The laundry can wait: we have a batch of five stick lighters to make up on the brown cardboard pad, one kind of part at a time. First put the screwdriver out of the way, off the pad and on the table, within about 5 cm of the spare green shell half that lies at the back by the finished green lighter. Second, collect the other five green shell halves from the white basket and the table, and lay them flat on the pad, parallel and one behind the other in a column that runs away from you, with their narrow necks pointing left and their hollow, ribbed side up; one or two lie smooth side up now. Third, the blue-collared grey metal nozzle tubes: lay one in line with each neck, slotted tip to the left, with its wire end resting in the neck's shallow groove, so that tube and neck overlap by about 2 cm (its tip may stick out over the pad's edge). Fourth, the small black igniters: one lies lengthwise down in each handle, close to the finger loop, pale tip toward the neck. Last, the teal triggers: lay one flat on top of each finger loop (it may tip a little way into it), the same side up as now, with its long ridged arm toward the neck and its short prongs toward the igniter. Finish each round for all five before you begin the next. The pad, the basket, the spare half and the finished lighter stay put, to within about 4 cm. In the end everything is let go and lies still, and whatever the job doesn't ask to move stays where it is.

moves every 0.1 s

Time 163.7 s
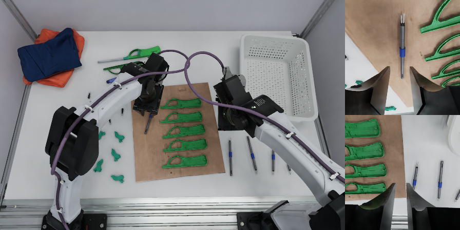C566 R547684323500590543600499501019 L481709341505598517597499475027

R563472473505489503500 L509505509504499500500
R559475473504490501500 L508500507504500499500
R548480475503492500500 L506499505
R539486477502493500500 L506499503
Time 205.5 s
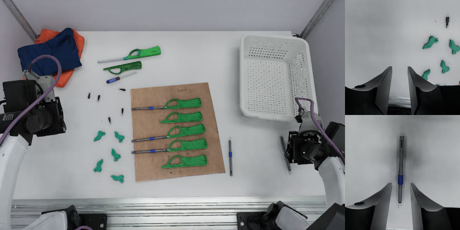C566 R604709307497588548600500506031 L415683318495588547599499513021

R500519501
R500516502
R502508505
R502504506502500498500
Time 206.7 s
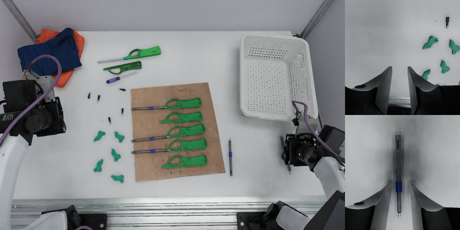C566 R605715307499588547600500503031 L415683318495588547599499513021

hold
hold
hold
hold
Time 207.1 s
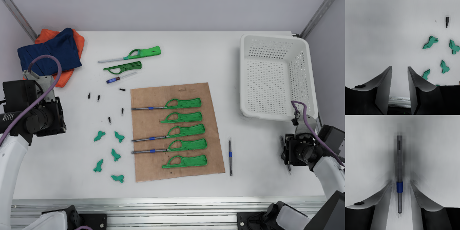C566 R605715307498588547600500503031 L415683318495588547599499513021

R500500500501500500469
R500500500500500500469
R500500500500500500481
R500499500500500500493
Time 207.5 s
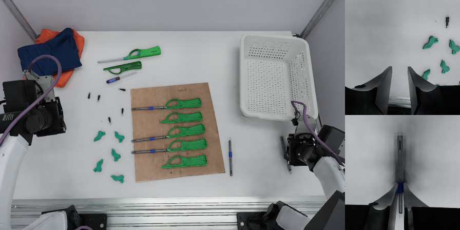C566 R605715307498588547600500503009 L415683318495588547599499513021

R500499500500500500493
R500499500500500500493
R500493501502500499493
R500487501504499498493
R495472501508497495493
R490461500511495493493
R467460499512484493493
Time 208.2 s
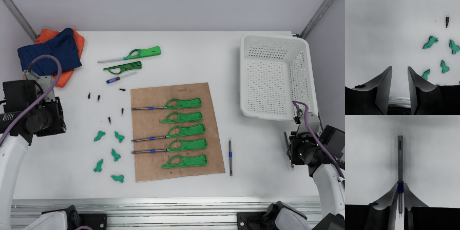C566 R603706309502582557600493506009 L415683318495588547599499513021

R447466497511475494493
R429482494507465496493
R424495490503461497493
R425503490501459498493
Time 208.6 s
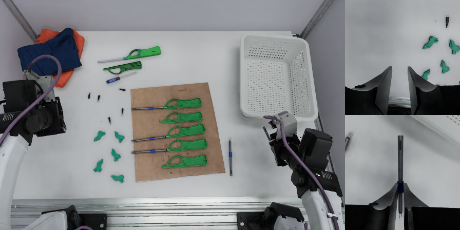C566 R582696309485573566591484538009 L415683318495588547599499513021

R426506492500458498493
R426505495501458498493
R425503499503458498493
R424501506504460499493
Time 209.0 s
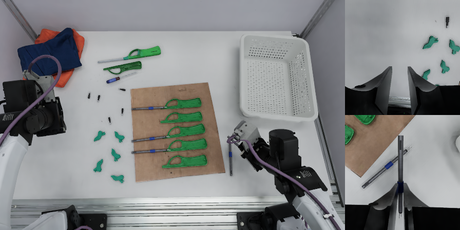C566 R558699305459575552565483574009 L415683318495588547599499513021

R423498514505462500493
R421492524505465500493
R417482534507468502493
R415477543508472503493
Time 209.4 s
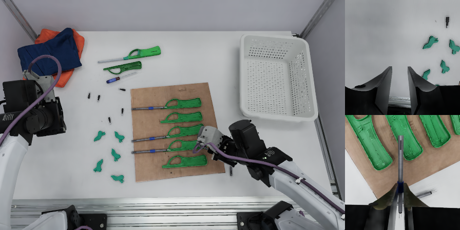C566 R539704306449580532537487592009 L415683318495588547599499513021

R417478543507475503493
R424482543504479502493
R430486540501482500493
R439490535499485498493
